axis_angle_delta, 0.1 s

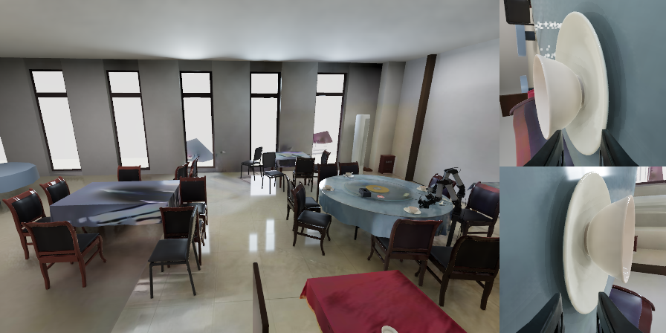R 354 -370 -28, 65 -64 -41, 22 -35 91, 25. L 346 465 -21, 58 72 -39, -16 -37 -92, 26. Camera 17 3953 1235, 67 -69 -25, -72 -70 0

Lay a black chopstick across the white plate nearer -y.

right position: -3.1 2.9 0.6; rotation: 0.75 0.46 -0.47 15.4; gripper: 2.2
left position: -3.3 -5.9 0.0; rotation: -0.67 0.69 0.28 12.1; gripper: 2.2
